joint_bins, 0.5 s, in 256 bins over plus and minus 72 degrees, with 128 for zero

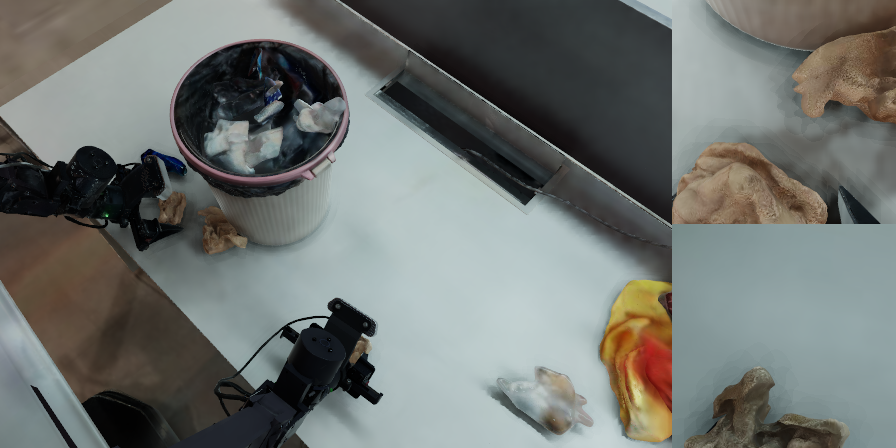R joints 10 105 49 13 0 0, 447 -219 12, 70 13 -70, 18 -98 0, 45. L joints -20 96 37 15 -1 1, 374 176 11, 66 -22 -72, -32 -95 0, 73. Camera 269 -379 866, 32 35 -88, 74 -67 0

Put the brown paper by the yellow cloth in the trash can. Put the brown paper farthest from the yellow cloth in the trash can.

128 128 128 127 128 128 0 128 130 129 128 128 128 34
